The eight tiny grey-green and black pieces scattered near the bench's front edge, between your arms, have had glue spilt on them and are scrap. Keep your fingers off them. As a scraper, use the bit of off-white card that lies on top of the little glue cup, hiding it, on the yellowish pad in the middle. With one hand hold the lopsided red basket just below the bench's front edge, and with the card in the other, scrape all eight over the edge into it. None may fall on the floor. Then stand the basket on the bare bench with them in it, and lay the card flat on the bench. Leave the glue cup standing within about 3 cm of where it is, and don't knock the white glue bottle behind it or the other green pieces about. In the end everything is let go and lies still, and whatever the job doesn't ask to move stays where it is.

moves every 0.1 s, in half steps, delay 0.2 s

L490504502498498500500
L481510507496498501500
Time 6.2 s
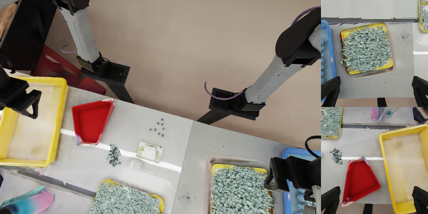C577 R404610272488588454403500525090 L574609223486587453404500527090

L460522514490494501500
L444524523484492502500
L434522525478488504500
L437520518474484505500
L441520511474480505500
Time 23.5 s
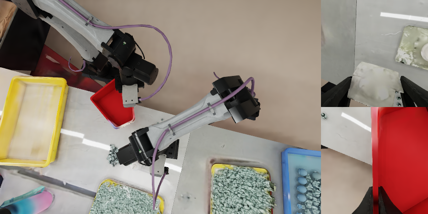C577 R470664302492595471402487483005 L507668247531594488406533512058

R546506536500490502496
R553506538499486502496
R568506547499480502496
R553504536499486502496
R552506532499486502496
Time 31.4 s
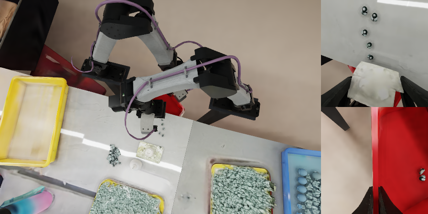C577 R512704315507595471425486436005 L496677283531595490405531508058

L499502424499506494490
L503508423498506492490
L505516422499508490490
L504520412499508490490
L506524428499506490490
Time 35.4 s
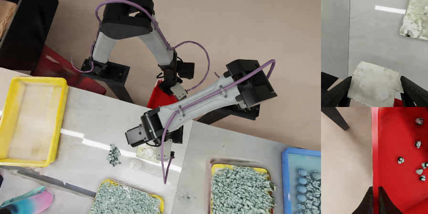C577 R512704315507595471425486436005 L510670260525597492404525509058

L497496466
L495496466
L495496464
L495496466
L498498468
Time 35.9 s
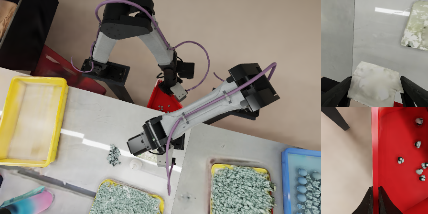C577 R512704315507595471425486436005 L511669255524597492404524511058

L498502476
L499504482
L500506484
L500506485
L498506484
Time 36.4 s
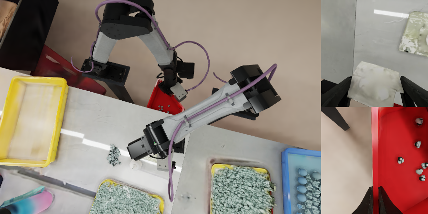C577 R512704315507595471425486436005 L510667252522597491403523511058

L500506484
L498508486
L502512493
L504512499
L502508501
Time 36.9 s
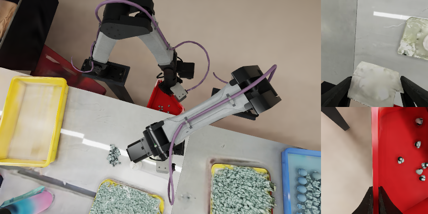C577 R512704315507595471425486436005 L510667250522597490403523511058

hold
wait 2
R502500510
R505500521
R511498543
R517498566
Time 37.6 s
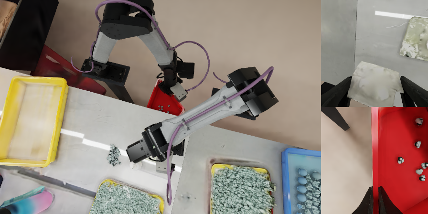C577 R512704315507595471425486436005 L510668250524597490404525512058

R519482567
R515464558
R506438530500506500496
R499414513500506500496
R501402504500506498496
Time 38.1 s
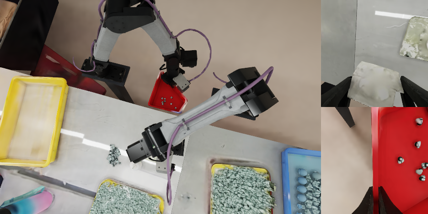C577 R515703326508595471427486433005 L510668250524597490404525512058

R505394503
R500396502
R494396501
R490394501
R487390499
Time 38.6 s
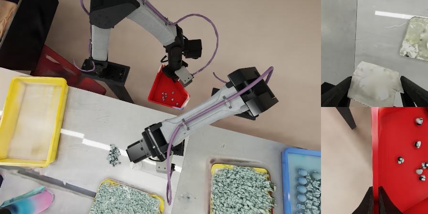C577 R517687327508595471425487435005 L510668250524597490404525512058

R483398498498504500496
R462408487499510502496
R443420478499518502496
R445442479499516502496
R435462471498522500496
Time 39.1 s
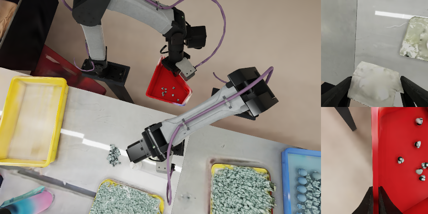C577 R516671327508595471424487436005 L510668250524597490404525512058

R421482465499526502496
R407492460499530502496
R408490455500532500496
R412488456500532498496
R415490458500532498496 L500502500500502502490
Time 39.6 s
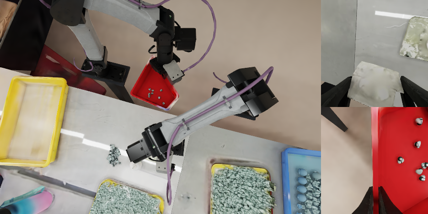C577 R502665321502595470416485448005 L510668250524597490404525512058

R415492458500532500496 L502504501495504503490
R414494456500532500496 L504506501489504507490
R414494454500530500496 L504506501484506510490
R414496456500530500496 L499496496473508517490
R417496457500528500496 L490486492465510525490
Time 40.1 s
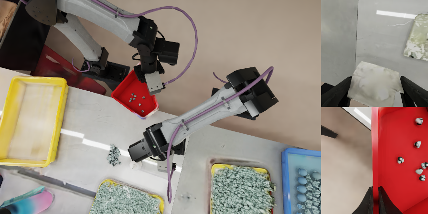C577 R486664311496595470406486467005 L512671251526596490404527512058

R419498457500524502496 L485484489462510528490
R417498457500522502496 L484486486460510529490
R419498457500522502496 L481490484460508531490
R420498461500520502496 L481492484458508531490
R425500457500520502496 L481490482458508531490
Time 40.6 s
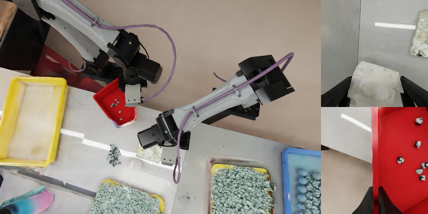C577 R470664301490595471401487491005 L515673253518595474404523516058

R426504455502520501496 L479486481457508534490
R434506453502520501496 L477484481459508533490
R440508449500520500496 L477484483457508534490
R445512446500520498496 L475484484457508534490
R451514445500520498496 L477484483459508533490
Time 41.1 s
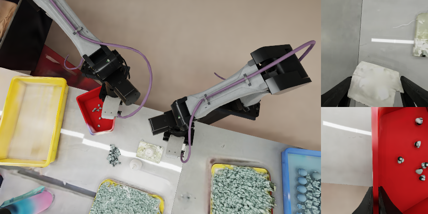C577 R455664291483595474402485511005 L518675253508590457403517519058

R455524444499520496496 L475490484456510536490
R463528445499516494496 L473494484454510539490
R478522454496510493496 L472490487461508535490
R493528465494502493496 L465488484465506534490
R504532474494498493496 L461488483467504533490
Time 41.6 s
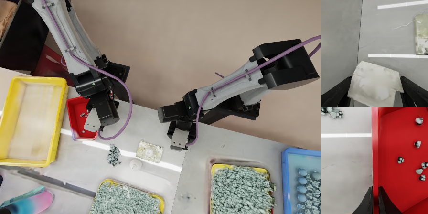C577 R440669281476595481407482531005 L520681254494579438404512524058

R506540482496498493496 L466496488471506530490
R505534488497498495496 L475500492477504522490
R505528488496498493496 L477496491480502520490
R508522490496498493496 L475490492484502519490
R506522492497498495496 L480492493487502516490
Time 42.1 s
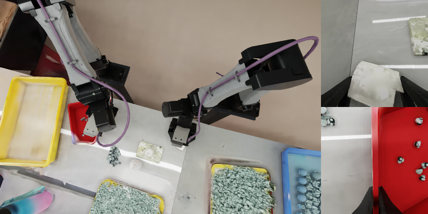C577 R439676278476595480407483532005 L518684254485569429404506527058

R507522494499498494496 L486494495489500513490
R505520497499496494496 L488496495489500513490
R505518497 L491496496490500511490
R506516499 L491496496492500510490
R506512499 L491496498494500510490
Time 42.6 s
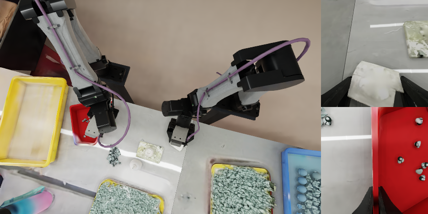C577 R439680277476595480407484532005 L517685253481565426404503527058

R506508499 L493494498496502507490
R506506500 L494494500496502507490
R506506500 L494494500498502507490
R506506500 L494494500498500507490
R506506500 L494494500
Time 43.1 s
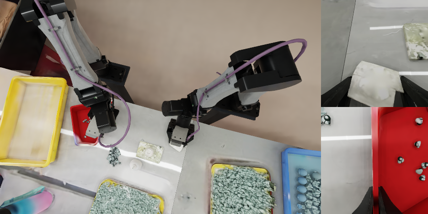C577 R439681277477595480407484532005 L516685253481563425404503527058

R506506500 L494494500
R506506500 L496496501
R506506500
R506504500
R506506499
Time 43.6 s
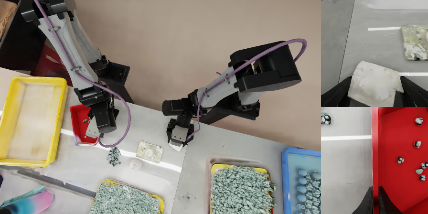C577 R439681277477595479406484532005 L516685253479562425404500528058

R506506500
R506506500
R506506500499500496526 L502498500500500500523
R506506500499500496526 L502500500500500500523
R504504501500500498518 L502500500500500500520
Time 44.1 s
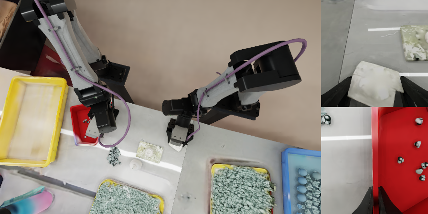C577 R439681277477595479406484532008 L516684253479562424404501527059

hold
hold
hold
R501486504 L498486500
R504472507 L499472502
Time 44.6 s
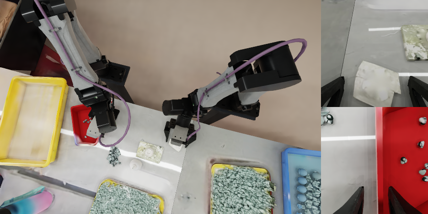C577 R439682277479595478406486532029 L516685253479562424404501527080

R511442510500500500515 L497442505
R519414510498502499515 L494418510
R526392512496502499523 L491400515
R523388525500504500516 L494398518
R513410534505504503508 L506420517502498491500
R503430534505506505500 L514444515501498487500
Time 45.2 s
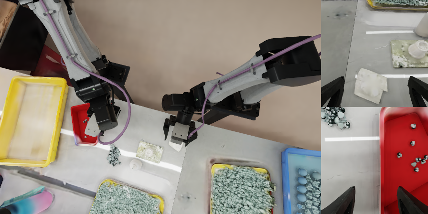C577 R442672277480595477406488531051 L514673254476561424404497528080

R495458528505506505500 L519474510501498487500
R492474518503504505500 L516488504501498489500
R494480510 L509492502
R497482503 L502488500
R500480498 L496486499
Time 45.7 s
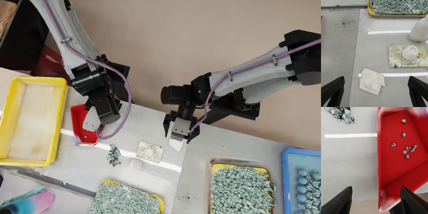C577 R445661281479596480406486531059 L515663257479562424404501528080

R499480494494502501500 L494484500
R499482494494502501500 L494486500
R497490497 L496490499
R498496499
hold
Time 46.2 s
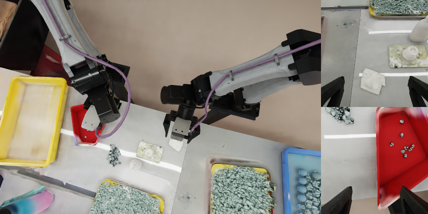C577 R445659281479595479406486532059 L515661257479562425404501528080

hold
hold
hold
hold
hold
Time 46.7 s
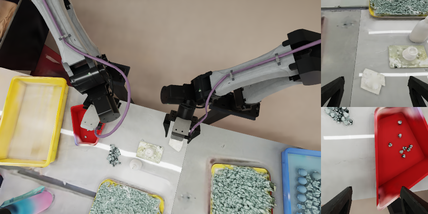C577 R444659281478595479406485532059 L515661257479562425404501528080

hold
hold
hold
hold
hold
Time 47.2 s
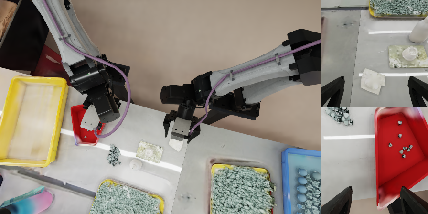C577 R444659281478595479406486532059 L515661257479562425404501528080

hold
hold
hold
hold
hold
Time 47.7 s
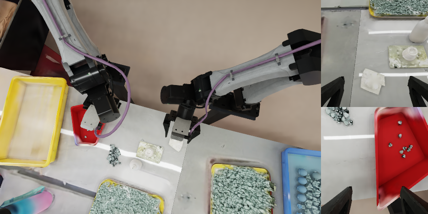C577 R444659281478595479406486532059 L515661257479562425404501528080

done
